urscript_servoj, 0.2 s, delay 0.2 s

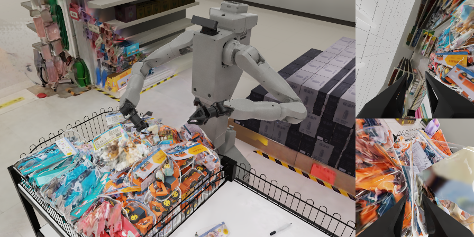R joints -41 -46 58 89 -10 24 58, 563 -65 337, -8 84 -54, 75 41 53, 35. L joints -7 59 -8 -132 -9 25 0, 545 240 573, 95 -30 -2, -16 -41 -90, 40. Camera 1569 1067 1482, -62 -55 -56, -67 75 0
servoj([-0.7194, -0.7956, 1.0145, 1.5514, -0.1791, 0.4167, 1.0061]) # right
rq_move(155) # right
servoj([-0.1210, 1.0282, -0.1344, -2.3079, -0.1503, 0.4307, 0.0087]) # left
rq_move(142) # left

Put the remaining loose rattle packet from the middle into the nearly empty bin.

servoj([-0.7079, -0.9119, 0.9659, 1.5883, -0.3092, 0.3821, 1.0339]) # right
rq_move(153) # right
